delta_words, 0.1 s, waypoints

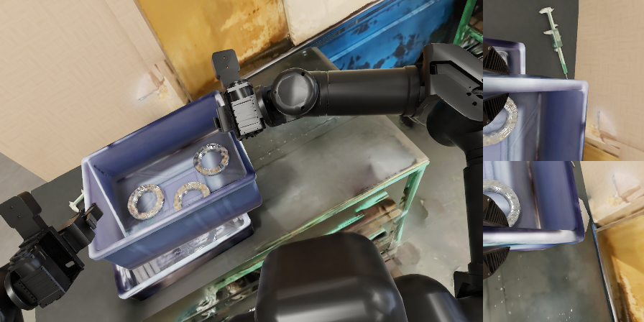R -190 616 516, -38 77 51, 91 22 34, 21. L -516 598 307, -24 62 75, 92 -9 37, 19. Camera 875, -21 82 53, 97 25 0

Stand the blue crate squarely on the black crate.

R left 15 down 4 near 8 tipnear 1 ccw 2 close 21 L left 6 down 6 near 10 tipnear 1 ccw 1 tipleft 1 close 19
